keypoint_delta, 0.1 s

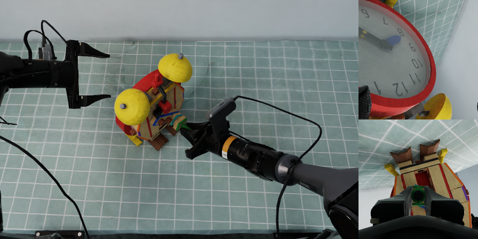R 20 749 299, -70 49 51, -69 -28 -67, 16. L -177 620 380, 74 59 32, 0 -48 88, 84. Camera 852, 0 92 40, 100 0 0

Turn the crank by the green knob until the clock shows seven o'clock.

R504490503497495500504498507 L500500500500498504500502496
